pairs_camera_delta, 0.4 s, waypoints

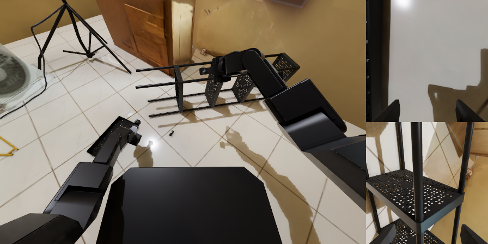R 158 -243 578, -14 -23 96, -13 -96 -24, 59. L -302 110 736, -7 31 95, 93 36 -5, 51. Base. Camera 765, 1 -50 -87

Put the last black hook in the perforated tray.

R: position x=+0 y=+0 z=+0 rotation rx=+0.1 ry=+0.0 rz=+0.0 grip=+1 | L: position x=+129 y=-35 z=+23 rotation rx=+2.0 ry=+6.6 rz=+0.9 grip=+1 | base forward=+0 left=+0 turn_left=+0.0
